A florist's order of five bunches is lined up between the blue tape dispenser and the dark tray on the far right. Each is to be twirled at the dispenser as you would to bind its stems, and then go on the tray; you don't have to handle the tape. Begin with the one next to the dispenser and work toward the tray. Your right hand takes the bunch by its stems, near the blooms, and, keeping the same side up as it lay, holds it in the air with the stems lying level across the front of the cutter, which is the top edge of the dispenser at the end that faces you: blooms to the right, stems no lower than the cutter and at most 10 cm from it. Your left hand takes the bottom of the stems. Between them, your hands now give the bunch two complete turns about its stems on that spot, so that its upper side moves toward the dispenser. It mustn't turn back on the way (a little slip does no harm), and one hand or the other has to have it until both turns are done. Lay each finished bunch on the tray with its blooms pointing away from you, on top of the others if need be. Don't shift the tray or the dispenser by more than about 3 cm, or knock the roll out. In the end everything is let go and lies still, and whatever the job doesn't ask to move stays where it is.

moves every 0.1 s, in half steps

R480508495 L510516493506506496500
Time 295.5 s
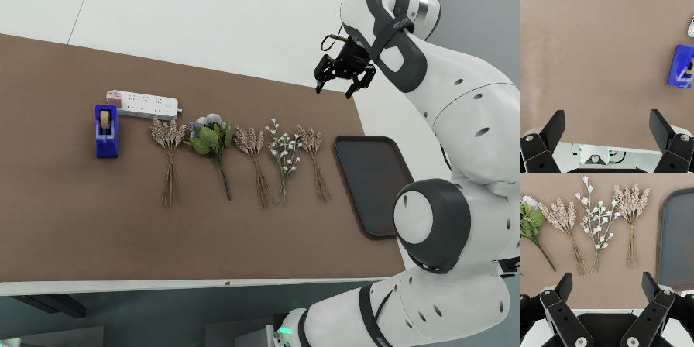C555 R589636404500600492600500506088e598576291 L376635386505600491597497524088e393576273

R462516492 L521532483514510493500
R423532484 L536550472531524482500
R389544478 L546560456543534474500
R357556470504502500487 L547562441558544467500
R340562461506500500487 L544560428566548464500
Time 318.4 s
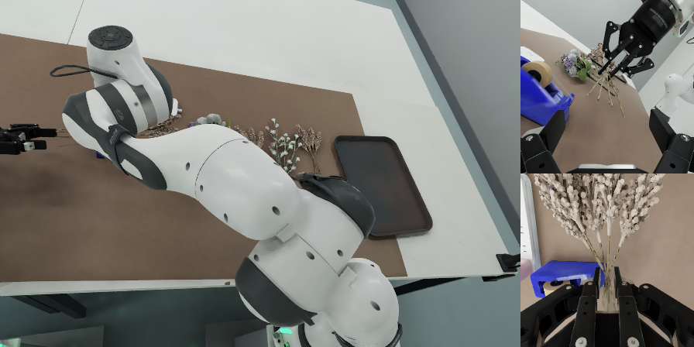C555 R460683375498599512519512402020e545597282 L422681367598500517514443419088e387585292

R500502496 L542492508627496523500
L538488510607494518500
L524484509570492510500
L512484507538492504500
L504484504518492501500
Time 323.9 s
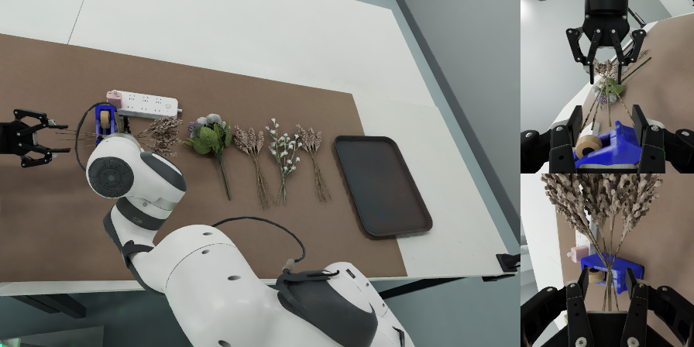C555 R459681376486568572514573433051e541600249 L429681368598501520513571431057e388583290

L496496502492502496490
L496496502494502498490
L496498502
R500502500498500500460
R500502500498500502460
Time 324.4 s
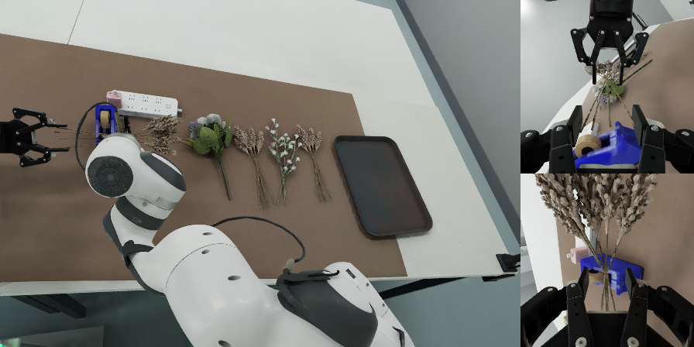C555 R459682376487569571513573432043e541600249 L428680368598500520515569429057e388583290

R500500500500500502460
R500500500500498502465e498502498
R500502498500498500479
R500502498500498500480 L500504500
R500504498500498500480 L500504500
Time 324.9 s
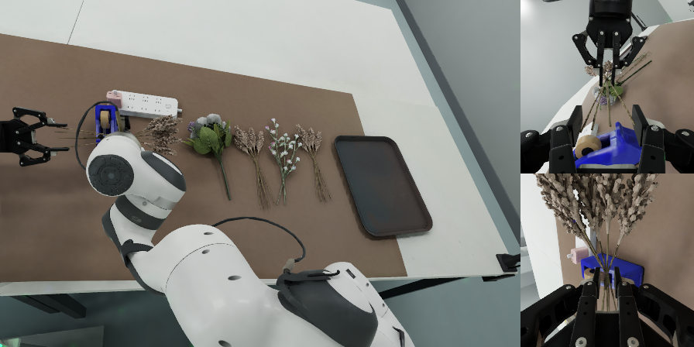C555 R459681376487569571513572432021e541600249 L428680368598500519514569429057e388584290

L500504500
L500504500
L500504500
L500504500
hold
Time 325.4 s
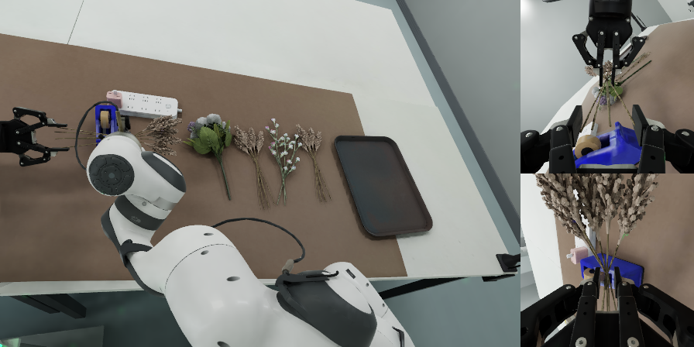C555 R459682376486569571512572432020e541600249 L428680368598500519514569429057e388584290

hold
hold
hold
hold
hold
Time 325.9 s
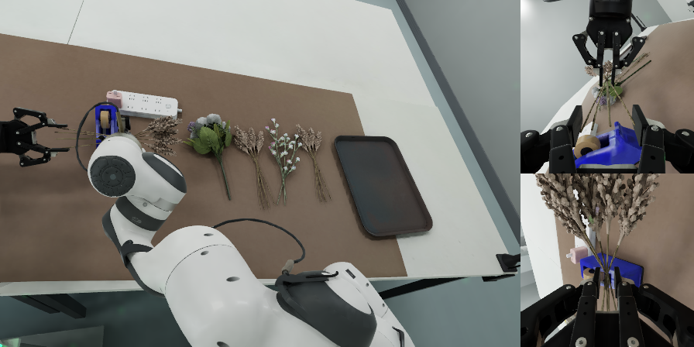C555 R459682376486569571513572432020e541601249 L428680368598500519514569429057e388584290

hold
hold
L500500500500500500532
L500500500500500500532
L490500499502500500532
L480500497502500500521
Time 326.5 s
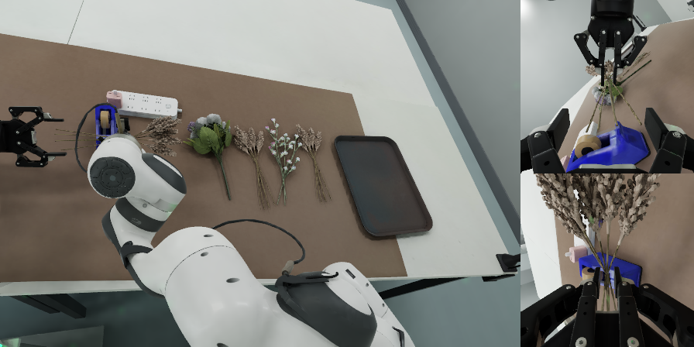C555 R459682375486569571514572432020e541600249 L428680368598500519514569429085e388584290

R502498504492502500490 L464502492526500503508
R502498504484502497490 L451502485548500509500
R502498502468502494490 L451504485585500517500
R498496500452502493490 L457502488613500520500
R492490498440502495490 L474500491631500525500
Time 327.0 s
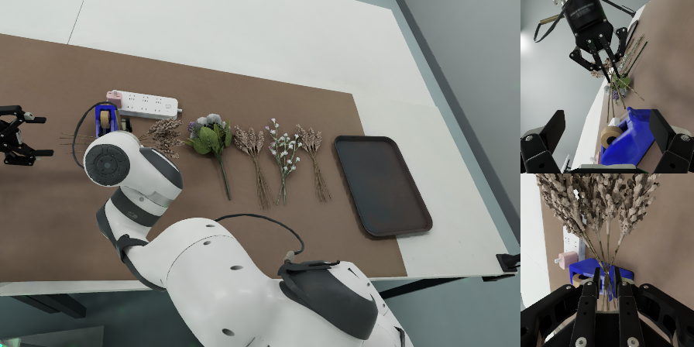C555 R461686375492577563517564425020e542599254 L420680367598500520506595468088e386584291

R488478497436500498490 L488500493639502526500
R486470495436500498490 L498500494643502528500
R486468493436500498490 L500498496645502528500
R486472491438500497490 L502498496645502528500
R486476493440500497490 L502498496647502528500
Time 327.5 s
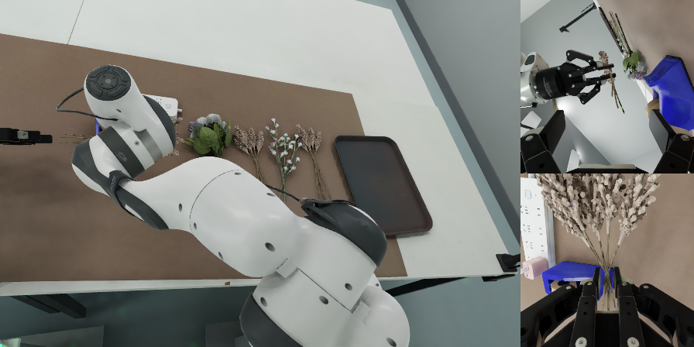C555 R461685374496596529519529406020e545594272 L419681367598500520488580558088e385585291

R488478495444500495490 L502498496643502528500
R490482501462500496490 L502500496603500520500
R490486507462502494490 L500500496603500522500
R490494505466502492490 L500500496613500524500
R490494507464502492490 L502500496631500527500
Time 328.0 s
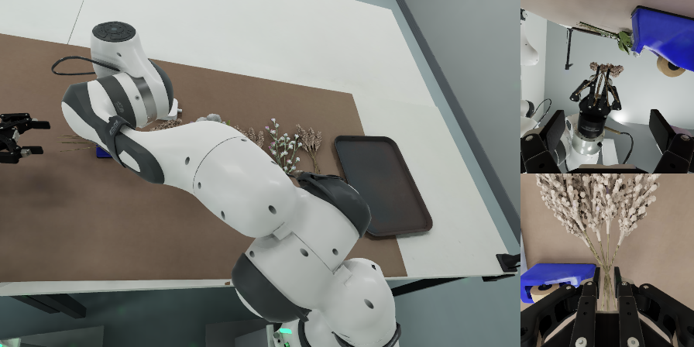C555 R461684372499600501520501402020e544598284 L419680367598499519481511597088e384585291

R511492519476502493490 L502500496639500530500
R535488524486500495490 L502502496643500530500
R576482530494500498490 L502502496643500530500
R611474528 L502502496644498532500
R650466532 L502502496640498532500
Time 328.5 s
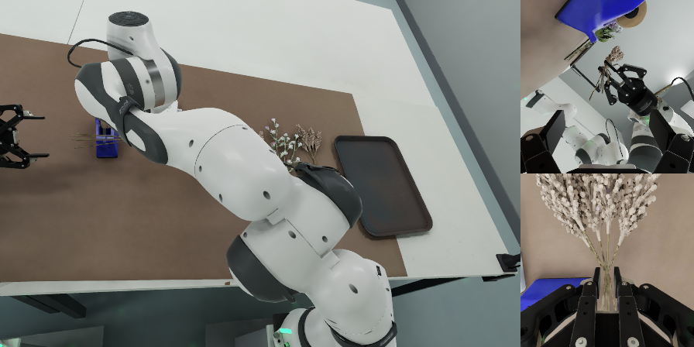C555 R467685377502600494520494402020e543601290 L419680367598498519485432571088e384585291

R625466519 L502502496601498524500
R637462516 L502502496603498524500
R647464518500492502490 L502500496615498526500
R669466529500484502490e608420496 L504500496633498529500
R684470534500476502490e616424500 L504500496641498530500
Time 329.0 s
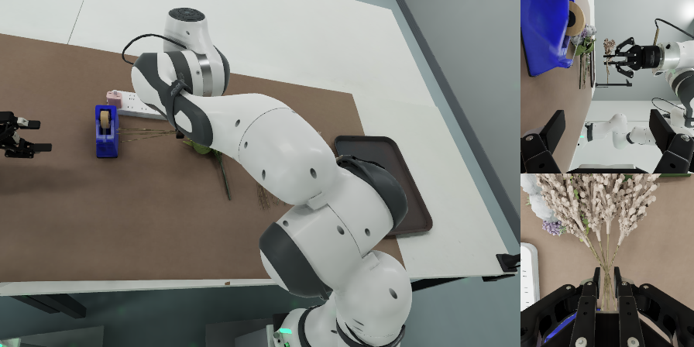C555 R496681386503600494525494403020e555591289 L419680367598499519500400491088e383585291

R688472534500472504490 L504500494642498532500
R686474536500466506490 L502502494644498532460
R684478536500462508490 L502502494643498530460
R629482521500472506490 L502500494603498524460
R627484521502468506490 L504502494603498524476
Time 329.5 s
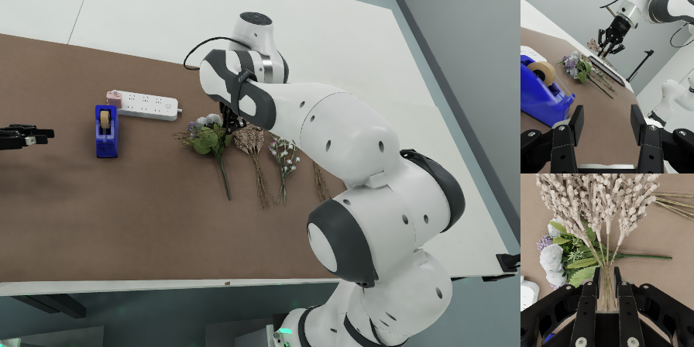C555 R527680395502600494545494411020e570582291 L419680367598499519515444419051e383585291

R637484528504460504490 L504502494615498524493
R660484535504452504490 L504502494613498524500
R680482540504448506490 L502502494601498522500
R686480536504446508490 L502502494563498515500
R687478532504442508490 L502504494534498510500
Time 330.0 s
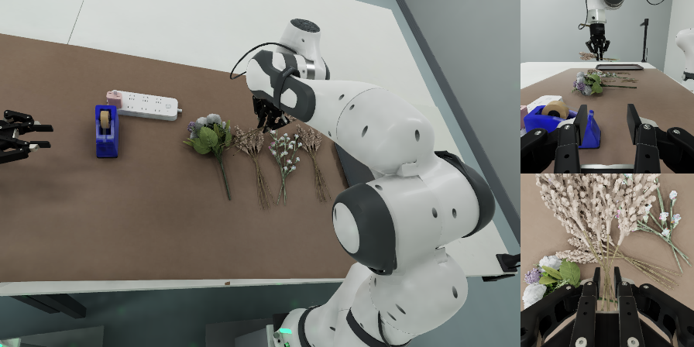C555 R557680404501600496572496430020e579580294 L419680367598498519519503402046e382585291

R683480526504442506490 L504504494514500507500
R679480524504440506490 L504504494506500504500
R679482520504440506490 L504504494
R679482518504442506490 L502504494
R679482516504444506490 L502502494
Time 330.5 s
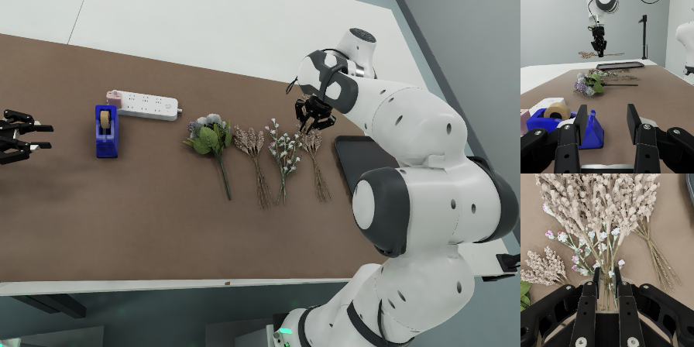C555 R592680409500600497594499465020e587579296 L419681367598499519519507402046e382585291

R680484514506446506490e553498513 L502500494
R678484512506450508490e549502519 L502498494
R676484510504452508490 L502496496
R674484508504456506490 L502496496
R674484506504460504490 L502496496
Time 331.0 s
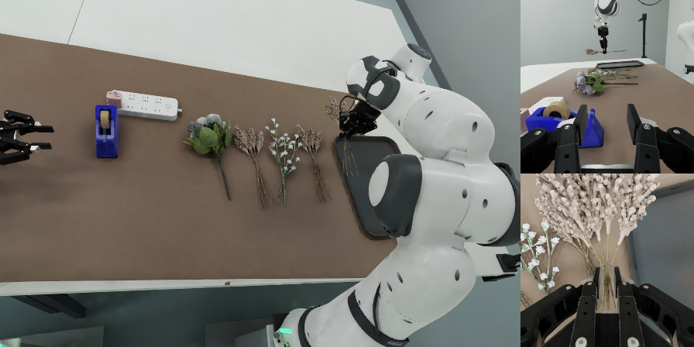C555 R628679410496600500600504499020e595580300 L419681367598500519519507402046e382585290

R672488501500466502490 L502496496
R672492497498470502490 L500494496
R675492494496476502490 L500494498
R679494492496482502490 L500496498
R679498492496490502490
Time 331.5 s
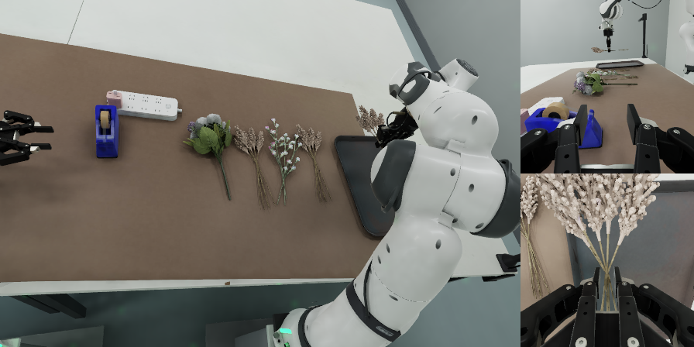C555 R661679407495600501598504518020e601584309 L420680366598500519519508402046e382584290

R679504492
R665538493e568560574
R653568494e572568574
R610606498
R578630504
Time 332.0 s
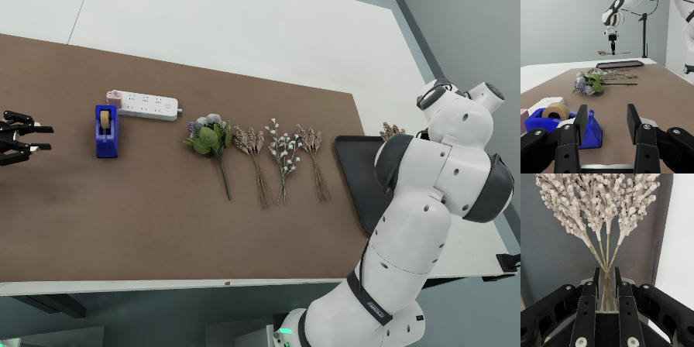C555 R689690403494600499598506519020e610594321 L420680366598500519519508402046e382584289

R543620510
R521602513
R511568515
R507544512
R508516508
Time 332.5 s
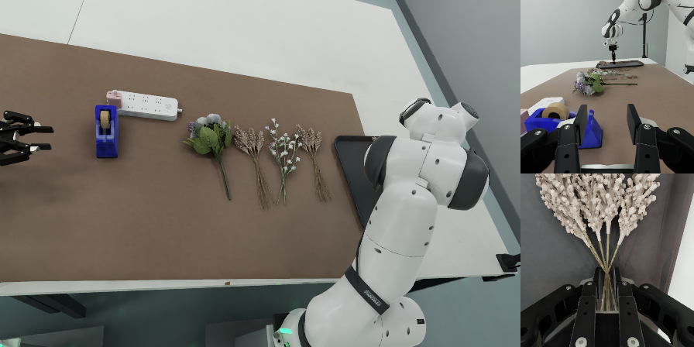C555 R692710404496600497598505520020e613602329 L420680366598500519519508402046e382584289

R510500507
R510494507
R508494506
R508494506
R508494506
R506494504
R504494504
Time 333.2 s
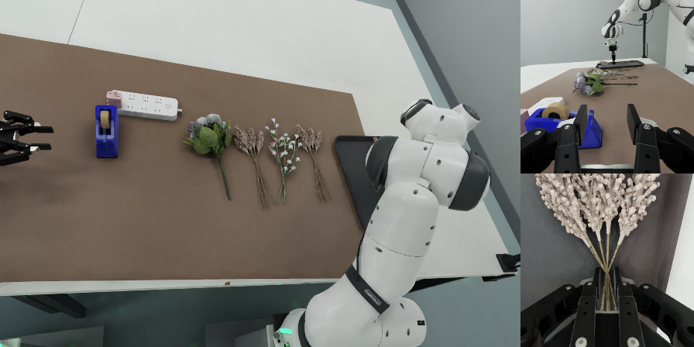C555 R693710404495600498598505519020e614603329 L420680366598500519519508402046e382584289

R500494502
R498494502
R496494502
R494494500
R494496498
